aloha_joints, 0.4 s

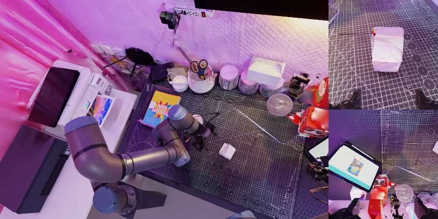R joints 44 -126 111 -95 -71 -41, 374 -425 419, 47 -1 -88, 3 100 0, 88. L joints 49 -66 120 -161 -118 -122, 430 -17 48, -12 -52 -85, -97 23 0, 88. Camera 192 -152 1210, 27 35 -90, 33 -91 -25
[0.849, -1.156, 2.097, -2.807, -2.065, -2.126, 1.00, 0.764, -2.195, 1.929, -1.654, -1.239, -0.712, 1.00]

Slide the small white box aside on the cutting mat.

[0.837, -1.136, 2.089, -2.817, -2.065, -2.130, 0.54, 0.764, -2.195, 1.929, -1.654, -1.239, -0.712, 1.00]
